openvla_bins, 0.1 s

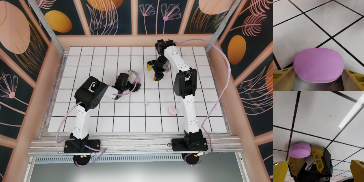R 103 -108 1043, -38 58 72, 39 81 -45, 78. L -9 -71 1112, 54 -33 77, 77 56 -30, 58. Camera 953, 0 -48 -88

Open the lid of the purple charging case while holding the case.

120 131 132 128 127 128 214 128 129 128 128 132 135 140
